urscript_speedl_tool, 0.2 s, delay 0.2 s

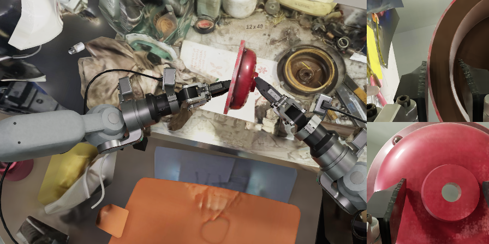R 151 830 384, -73 -18 66, 10 93 36, 59. L 107 901 410, 96 -8 27, -4 -99 -16, 21. Camera 1098, 0 94 34, 100 0 0

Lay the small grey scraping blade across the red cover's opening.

speedl(in_tool([0.001, 0.001, -0.079, -0.02, -0.17, -0.16]), a=5) # right
rq_move(102) # right
speedl(in_tool([0.008, -0.034, -0.006, 0.26, -0.05, 0.13]), a=5) # left
rq_move(255) # left
